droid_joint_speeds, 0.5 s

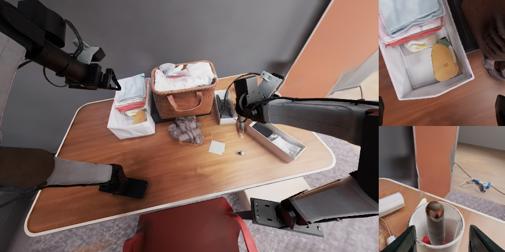R joints 29 95 57 0 69 33, 405 -263 208, 70 -68 -22, -68 -73 6, 46. L joints 14 77 99 -85 6 11, 273 356 318, 46 0 -89, 2 -100 0, 98. Camera -47 -29 579, 56 16 -81, 17 -98 -8

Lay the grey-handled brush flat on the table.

[-0.11, 0.08, -0.04, 0.27, -0.10, -0.16, 0.54, 0.00, 0.00, 0.00, 0.00, 0.00, 0.00, 0.00]
